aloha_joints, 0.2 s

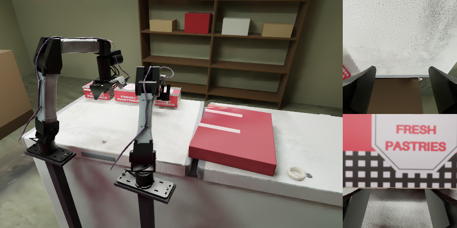R joints 22 143 114 -11 9 7, 601 -9 43, 77 15 -63, 19 -98 0, 87. L joints -13 106 98 -83 0 69, 325 187 162, -1 1 -100, -99 -14 1, 86. Camera -477 -523 603, 81 33 -48, 38 -93 1
[-0.234, 1.848, 1.704, -1.443, -0.003, 1.196, 0.99, 0.390, 2.493, 1.998, -0.191, 0.154, 0.121, 1.00]

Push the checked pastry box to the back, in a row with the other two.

[-0.234, 1.848, 1.703, -1.443, -0.003, 1.196, 1.00, 0.381, 2.537, 2.021, -0.192, 0.176, 0.136, 1.00]
